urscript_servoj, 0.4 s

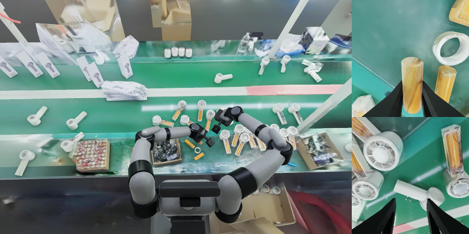R joints -72 54 -79 -88 -32 -17 -58, 483 -260 139, 20 -16 -97, 60 80 -1, 39. L joints -58 3 -84 -78 -19 27 -67, 406 -105 35, -1 0 -100, -73 68 1, 22. Camera -100 47 1196, 51 -1 -86, -1 -100 1
servoj([-1.2551, 0.9347, -1.3789, -1.5373, -0.5633, -0.2942, -1.0206]) # right
rq_move(145) # right
servoj([-1.0167, 0.0491, -1.4578, -1.3682, -0.3260, 0.4798, -1.1749]) # left
rq_move(193) # left

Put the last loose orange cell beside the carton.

rq_move(141) # right
servoj([-0.9763, 0.0215, -1.4752, -1.3182, -0.3551, 0.4673, -1.1493]) # left
rq_move(160) # left
